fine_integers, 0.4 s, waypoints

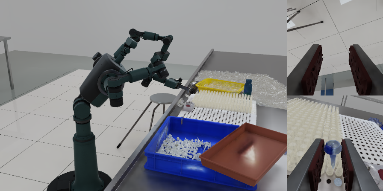R 753 -140 149, 79 -56 -24, -52 -83 21, 14. L 665 363 173, -30 34 -89, -82 -58 5, 23. Base. Camera 28 -2010 826, 21 92 -34, 98 -22 0
75326,-14040,14891,21079,-4218,15352,1444,66510,36274,17349,-25668,13491,6518,2333,0,0,0

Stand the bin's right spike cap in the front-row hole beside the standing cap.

76287,-14724,11235,21079,-4218,15352,1058,66545,36188,17331,-25625,13576,6480,2149,0,0,-3
